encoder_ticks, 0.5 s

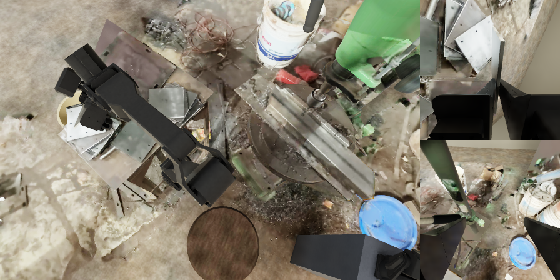R joints 0 70 74 -45 -1 1, 351 -307 272, 76 2 -65, 1 -100 -2, 86. L joints 71 60 49 -35 -11 -115, 72 610 178, 5 72 -70, -19 69 70, 3. Camera -117 167 738, 34 16 -93, 41 -91 -1
2052,2841,2888,1539,2040,2057,86,2852,2727,2605,1655,1922,741,3

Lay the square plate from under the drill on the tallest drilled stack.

2052,2841,2888,1539,2040,2057,86,2875,2727,2603,1660,1928,742,0
